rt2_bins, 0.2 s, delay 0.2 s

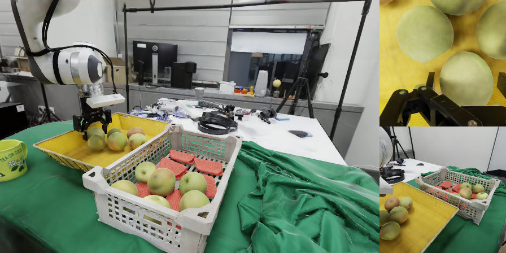R 570 324 44, 0 0 -100, -100 10 0, 82. Camera 93 -297 357, 86 38 -34, 42 -91 5

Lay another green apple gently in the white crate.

0 129 129 128 129 128 128 29
